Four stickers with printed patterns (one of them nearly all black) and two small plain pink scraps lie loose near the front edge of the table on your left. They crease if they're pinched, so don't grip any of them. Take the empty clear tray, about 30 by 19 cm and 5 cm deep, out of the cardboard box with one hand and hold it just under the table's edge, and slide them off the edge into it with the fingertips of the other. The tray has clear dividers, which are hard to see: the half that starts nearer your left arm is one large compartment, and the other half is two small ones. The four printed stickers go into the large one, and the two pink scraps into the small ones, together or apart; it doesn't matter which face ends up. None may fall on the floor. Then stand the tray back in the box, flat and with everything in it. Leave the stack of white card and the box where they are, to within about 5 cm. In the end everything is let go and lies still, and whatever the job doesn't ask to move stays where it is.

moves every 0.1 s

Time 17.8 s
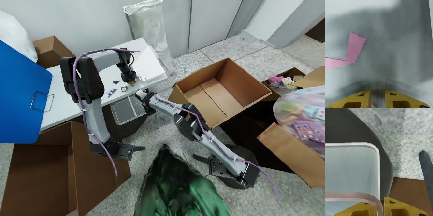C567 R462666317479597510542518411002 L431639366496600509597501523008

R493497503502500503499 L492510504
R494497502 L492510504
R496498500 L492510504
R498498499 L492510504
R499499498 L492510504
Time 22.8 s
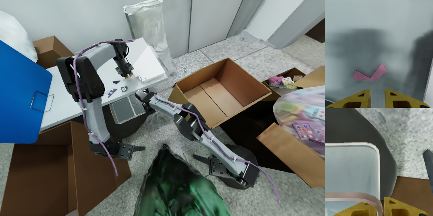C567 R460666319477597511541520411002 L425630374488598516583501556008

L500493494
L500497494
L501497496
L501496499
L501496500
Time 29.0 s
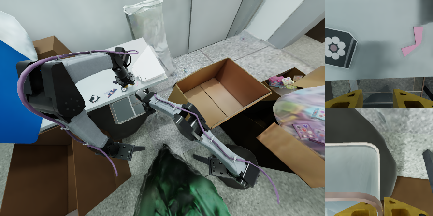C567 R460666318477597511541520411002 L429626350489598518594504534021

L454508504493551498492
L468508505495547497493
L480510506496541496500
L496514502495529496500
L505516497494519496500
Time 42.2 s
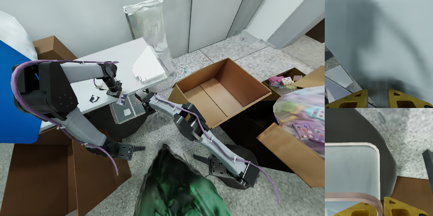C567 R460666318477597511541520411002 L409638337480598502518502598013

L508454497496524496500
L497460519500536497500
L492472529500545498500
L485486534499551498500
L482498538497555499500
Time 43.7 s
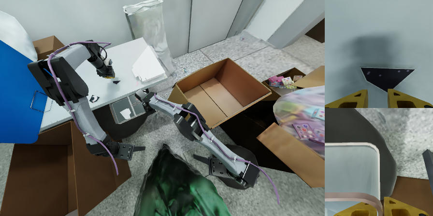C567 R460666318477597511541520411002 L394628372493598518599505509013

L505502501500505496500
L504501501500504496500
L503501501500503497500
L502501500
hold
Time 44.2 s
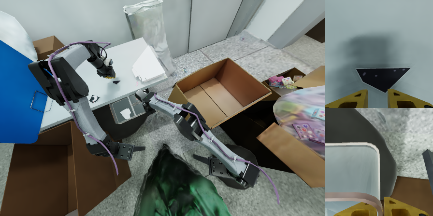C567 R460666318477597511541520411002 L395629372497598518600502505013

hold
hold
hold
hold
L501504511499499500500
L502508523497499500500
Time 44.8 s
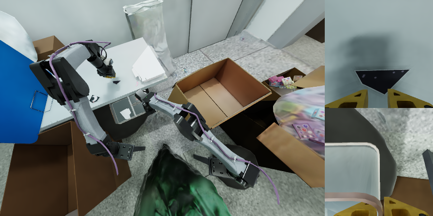C567 R460666318477597511541520411002 L395629374497598518600502505013

L503517525497499500500
L506525514495498500500
L507529499494498499500
L507528498496498500500
L506522499
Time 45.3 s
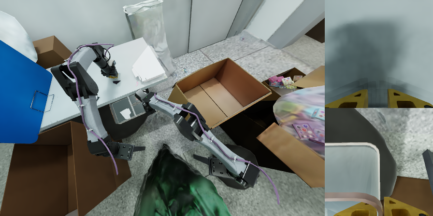C567 R460666318477597511541520411002 L394637379498599514600501505013

L506522500
L505516501
L505510502502499502500
L505509499
L505509497
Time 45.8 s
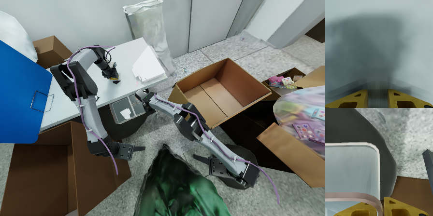C567 R460666318477597511541520411002 L394639378498599514600501506013

L506508495
L506507492
L506507490
L506507488
L507507483
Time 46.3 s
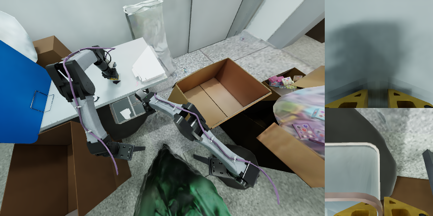C567 R460666318477597511541520411002 L394639378498598518600502506013

L507507479497499500500
L508507474496499500500
L508507473496499500500
L508507472496499500500
L507507472496499500500
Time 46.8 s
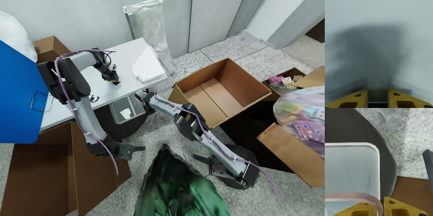C567 R460666318477597511541520411002 L396639372497598519600502506013

L507507471496499500500
L506507471495499500500
L507507471495499500500
L506507471496499500500
L507507469496499500500
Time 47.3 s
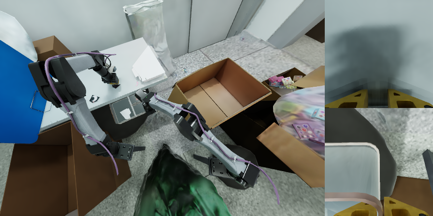C567 R460666318477597511541520411002 L397639366497598519600501506013

L507507469495499500500
L507507470495499500500
L506507470496499500500
L506507468496499500500
L506507468495499500500
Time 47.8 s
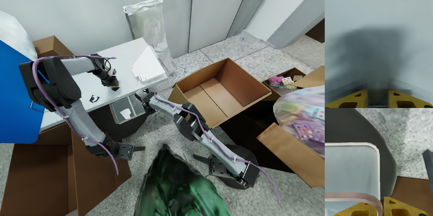C567 R460666318477597511541520411002 L398639360498598519600501506013

L505507468495499500500
L505507468495499500500
L504508467495499500500
L504507467495499500500
L504508467495499500500
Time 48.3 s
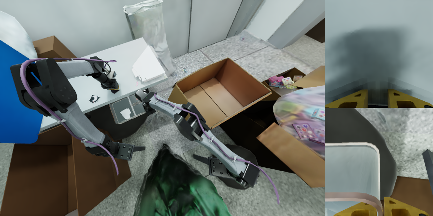C567 R460666318477597511541520411002 L399639354498598519600501506013

L504508466495499500500
L504508466495499500500
L504508465495500500500
L503508465495500500500
L504508465495500500500
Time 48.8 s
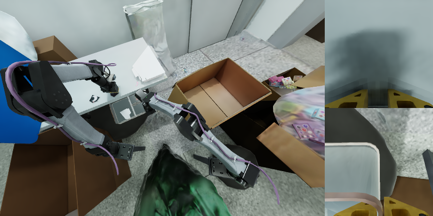C567 R460666318477597511541520411002 L400639347498598520600501506013

L504508465495500500500
L504508465495500500500
L504508464495500500500
L504508464495500500500
L504508465495499500500
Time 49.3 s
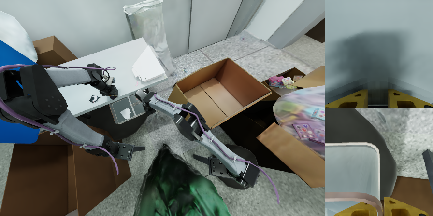C567 R460666318477597511541520411002 L401639341498598520600501506013

L504508465494499500500
L505508465494500500500
L505508464494500500500
L504493467494494500500
L503477470495489500500
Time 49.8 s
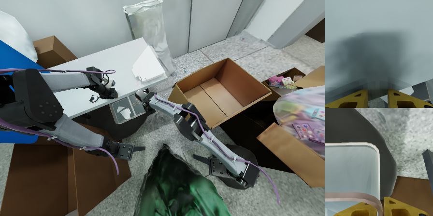C567 R460666318477597511541520411002 L402639334498598518600501507013

L497464476495480500500
L489454484498474501500
L480459493500465502500
L474470495500458503500
L469483494499453503500
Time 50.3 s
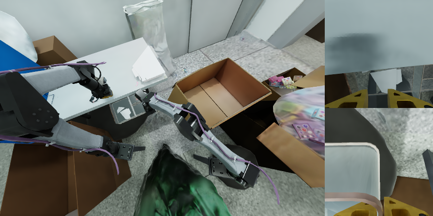C567 R460666318477597511541520411002 L398628331496599514592498539013

L466490494499451504500
L463494498499450504500
L462499499498449504500
L462501498498449503500
L461500498498449504500
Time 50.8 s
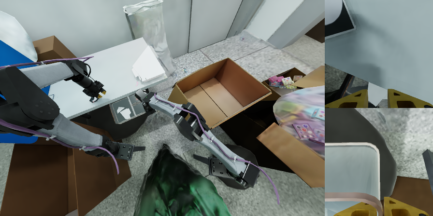C567 R460666318477597511541520411002 L386627332490599508556499583013

L461499497498449504500
L462499497498449504500
L463500496497449504500
L464500495496449503500
L466500494496451503500
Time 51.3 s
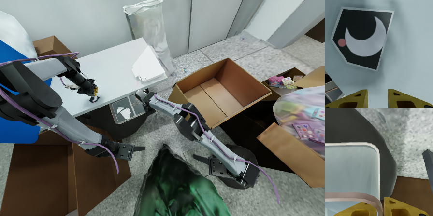C567 R460666318477597511541520411002 L372628336488599501500499600013

L468500492496453503500
L476499489495462503500
L482499489495469503500
L490499488495480503500
L495498488495487504500
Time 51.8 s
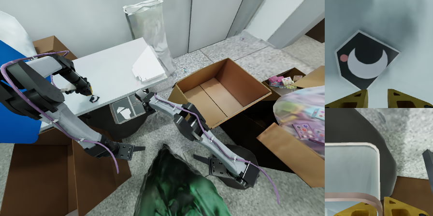C567 R460666318477597511541520411002 L365629337490599496463500593013

L497498488495492504500
L496498489495495504500
L496498490495496504500
L496498491495497504500
L497498492496498503500
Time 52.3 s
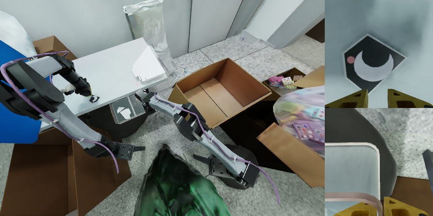C567 R460666318477597511541520411002 L365629335488599493459502591013

L498499495497499502500
L499499498
hold
hold
hold
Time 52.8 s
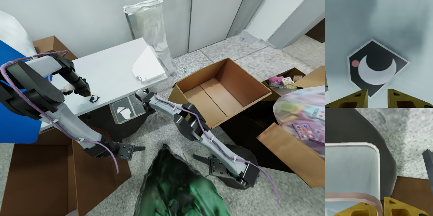C567 R460666318477597511541520411002 L364628334486599490458503591013

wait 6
L490501494501499500500
L479502487
L469506480501498500500
L462510477
L471519483
L481528492
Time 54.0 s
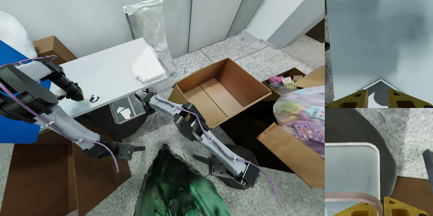C567 R460666318477597511541520411002 L353630326488599489453504588013

L492535499501503500500
L496536504502503501500
L496531506503503502500
L496525506504503502500
L495516507504502502500
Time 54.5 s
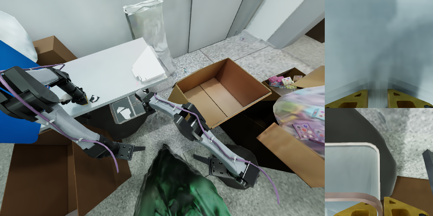C567 R460666318477597511541520411002 L352639324489599487454507588013

L497513506504502502500
L497512506504502502500
L497513506504502502500
L497513506504502502500
L497513506504502502500
L497513506504502502500
L497513506504502502500
L497513506504502502500
L497513506503502502500
L497513506503502502500
L497513506504502502500
L496513505504502502500
L498512507504502502500
L500511508504502502500
L502511510504502502500
L503510510504502502500
L505510512504502502500
L507510513504501501500
L510510514504501501500
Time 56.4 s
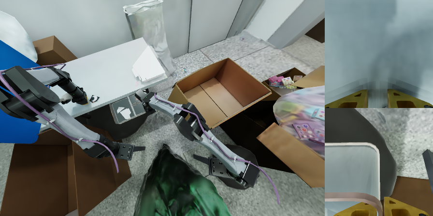C567 R460666318477597511541520411002 L353639325487598487455506589013

L511510515504501500500
L513511515504501500500
L515511515504500499500
L517510515504500499500
L519510515504500499500
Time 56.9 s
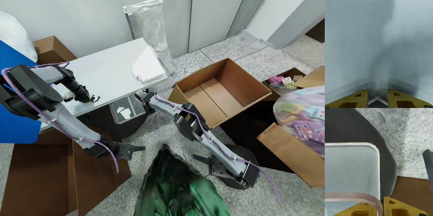C567 R460666318477597511541520411002 L355639328485598487455505589013

L521511515503500498500
L522511515503500498500
L523511515503500498500
L523511514503500498500
L523511513503499497500
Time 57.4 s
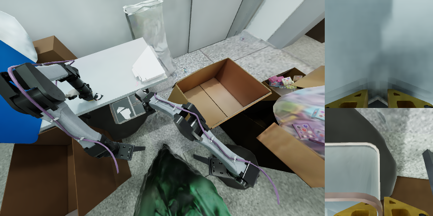C567 R460666318477597511541520411002 L360639332484598488456504590013

L524511513503499497500
L524511514503504497500
L524511516502510496500
L524511517502516496500
L524511519502522495500
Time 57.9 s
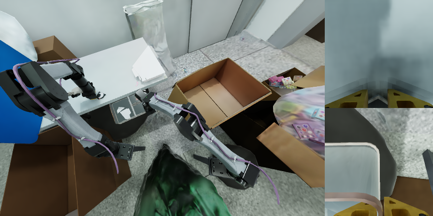C567 R460666318477597511541520411002 L365639335482598488461504592013

L525511520503525495500
L525511520503527495500
L526511520503529495500
L528511520504530495500
L531511520504530494500
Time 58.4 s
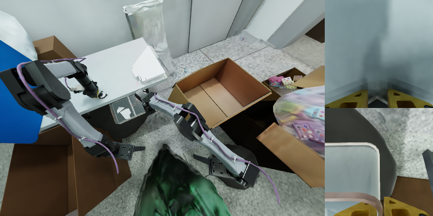C567 R460666318477597511541520411002 L367639338479597490487507599013

L535511521505531493500
L538511522505531492500
L539511521505531492500
L540511520505531491500
L541511518505531491500
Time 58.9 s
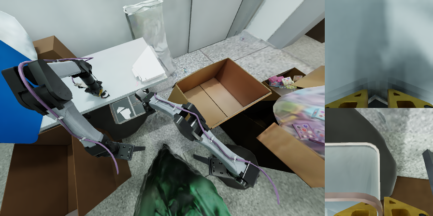C567 R460666318477597511541520411002 L371639342475597495517509598013

L542511516505531490500
L544511515504532489500
L545511512504532489500
L546511510504532488500
L547510507503531488500
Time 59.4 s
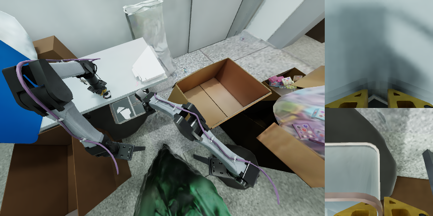C567 R460666318477597511541520411002 L377639344474597502546511588013

L548509505503530488500
L547509500503523488500
L546508496503516488500
L544509493502511488500
L542509491501508488500
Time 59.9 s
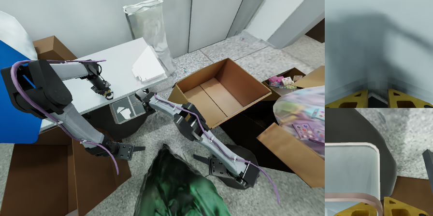C567 R460666318477597511541520411002 L384639344476597507561510579013

L541509488501507488500
L541509486501506489500
L541510485500505489500
L540510484499504489500
L537510483499503489500
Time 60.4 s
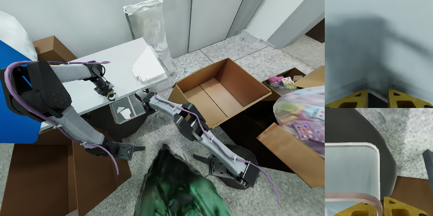C567 R460666318477597511541520411002 L390639342478597509564508576013

L537510481499502490500
L537510479499502490500
L538511479498502490500
L536511478498502491500
L535511478497502491500
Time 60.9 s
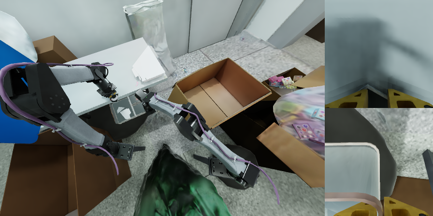C567 R460666318477597511541520411002 L396639339479597511564505576013

L532493479497508491500
L529476480497514491500
L530464487497523492506
L528454498501530495506
L529460512504540496500
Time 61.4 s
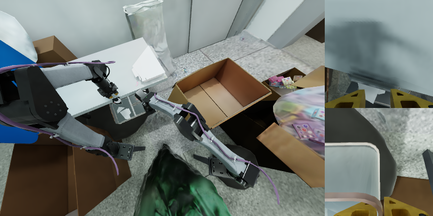C567 R460666318477597511541520411002 L404632335486599509578506562018

L531469520506547496500
L534481524506552496500
L537487527506554496500
L539490531506556496495
L539495532505557496495
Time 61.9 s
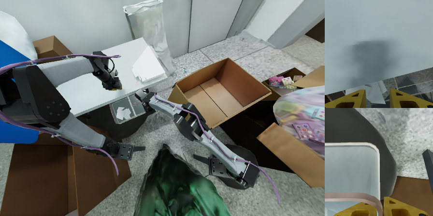C567 R460666318477597511541520411002 L414626345496598517600503509016

L539499530505557496495
L540498529505557495500
L541497529505557495500
L542496529505557495500
L541497526505556495500
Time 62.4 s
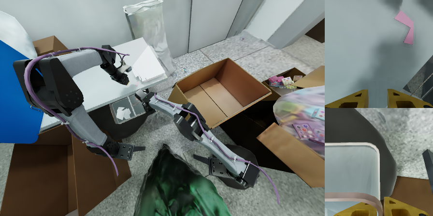C567 R460666318477597511541520411002 L426627358508598518585502447013

L539497522504554494500
L534497515503545494500
L528497510502537494500
L521497502501525495500
L517497499501516495500
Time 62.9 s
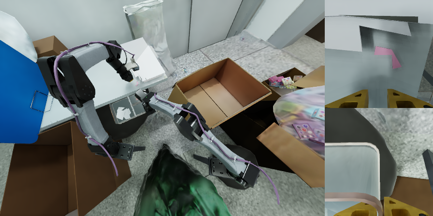C567 R460666318477597511541520411002 L433627365516598514554503416013

L514498497501510494500
L513497499501507494500
L512497500501505494500
L512497500501504494500
L510498501502503495500
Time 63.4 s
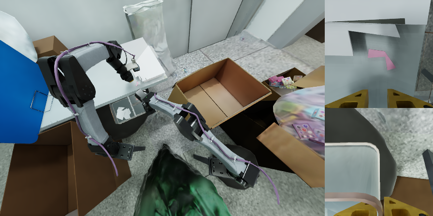C567 R460666318477597511541520411002 L435627364519597512550501413013

L508498501501502496500
L505499501
L502499501
hold
hold
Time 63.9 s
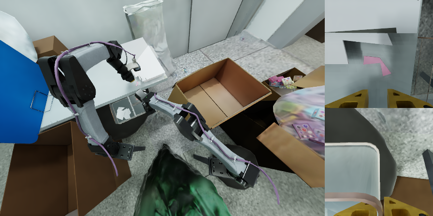C567 R460666318477597511541520411002 L437626364523597512548499412013

L499500502
L499500502
L499500502
hold
L499500502
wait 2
L509503504502503500506
L520505507502505498506
L524512508502506498494
L523519509502506497491
L514523508502504498495
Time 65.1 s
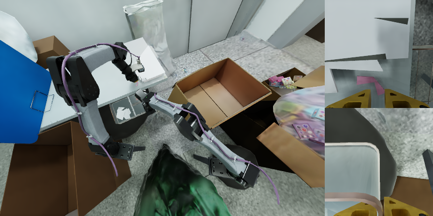C567 R460666318477597511541520411002 L443630365524596511543500410008

L506525507502502498500
L502526503
L501530501
L501530501
L501529501
